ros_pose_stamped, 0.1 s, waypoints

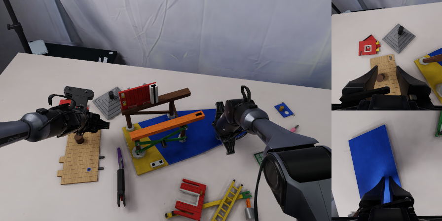R 457 -157 24, 28 9 -96, -91 -29 -29, 9. L 396 263 85, 54 17 -82, 7 -99 -15, 47. Camera -16 -55 734, 60 10 -79, 16 -99 0
right_pose: {position: {x: 0.4574, y: -0.1566, z: 0.0244}, orientation: {x: -0.797, y: 0.585, z: -0.088, w: 0.119}}
right_gripper: {position: 0.0091}
left_pose: {position: {x: 0.3961, y: 0.2626, z: 0.0855}, orientation: {x: -0.955, y: -0.013, z: -0.285, w: 0.084}}
left_gripper: {position: 0.0472}

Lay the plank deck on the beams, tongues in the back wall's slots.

right_pose: {position: {x: 0.4515, y: -0.1576, z: 0.0144}, orientation: {x: -0.798, y: 0.588, z: -0.077, w: 0.107}}
right_gripper: {position: 0.0082}
left_pose: {position: {x: 0.3847, y: 0.2660, z: 0.0825}, orientation: {x: -0.944, y: -0.189, z: -0.255, w: 0.093}}
left_gripper: {position: 0.0480}
